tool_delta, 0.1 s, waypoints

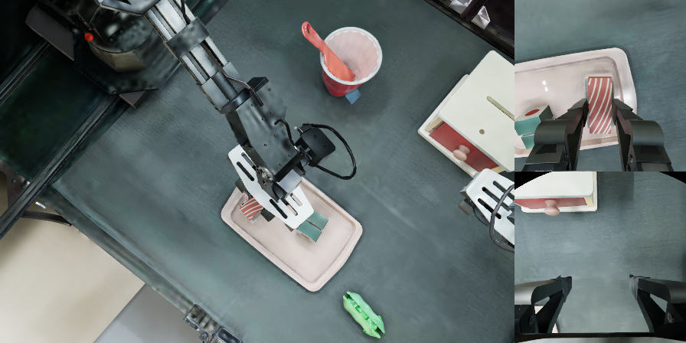R 346 722 69, 9 99 11, 73 0 -68, 64. L 9 813 112, -7 99 -7, -66 1 75, 26. Camera 865, 1 98 20, 100 -1 0

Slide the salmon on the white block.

R500500500500500500501 L500494496501499498492
